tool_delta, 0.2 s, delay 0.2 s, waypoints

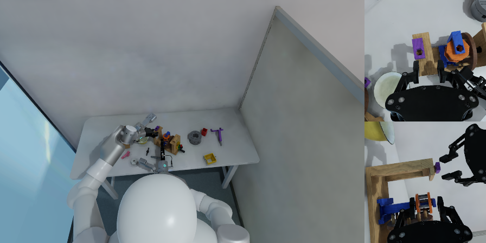R -118 1039 659, -10 -3 99, 9 -100 -2, 38. L -165 986 708, 41 70 59, 80 4 -60, 28. Camera 1142, 1 78 63, 100 -1 0

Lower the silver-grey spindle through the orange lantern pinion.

R444539444496536534499 L451519485477472548490
